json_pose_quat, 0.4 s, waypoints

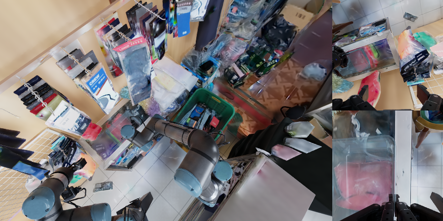R 492 101 66, 22 8 -97, -91 -33 -23, 4. L 377 362 424, 46 0 -89, 0 100 -1, 88. Camera 139 -9 1252, 31 -16 -94, -47 -88 0
{"right": {"position": [0.492, 0.101, 0.066], "rotation": [0.096, -0.814, 0.569, -0.067], "gripper": 0.004}, "left": {"position": [0.377, 0.362, 0.424], "rotation": [0.237, -0.003, 0.972, -0.003], "gripper": 0.088}}

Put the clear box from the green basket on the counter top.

{"right": {"position": [0.491, 0.100, 0.055], "rotation": [0.094, -0.814, 0.569, -0.066], "gripper": 0.000}}
